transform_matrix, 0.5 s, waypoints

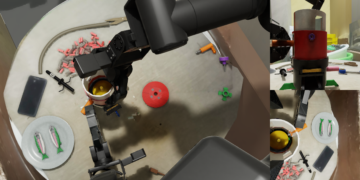R 399 -9 207, 7 49 -87, 98 -17 -2, 107. L 369 50 140, 94 -35 -2, -1 2 -100, 16. Camera 182 20 1005, 17 -13 -98, -61 -79 0
right matrix: 0.160 0.985 0.067 0.399 0.852 -0.172 0.495 -0.009 0.499 -0.022 -0.866 0.207; gripper: 0.107
left matrix: -0.354 -0.013 0.935 0.369 -0.935 0.022 -0.353 0.050 -0.016 -1.000 -0.020 0.140; gripper: 0.016

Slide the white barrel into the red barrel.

right matrix: 0.155 0.984 0.085 0.409 0.850 -0.177 0.496 -0.011 0.504 -0.005 -0.864 0.266; gripper: 0.061
left matrix: -0.354 -0.007 0.935 0.370 -0.935 0.019 -0.353 0.051 -0.015 -1.000 -0.013 0.140; gripper: 0.000
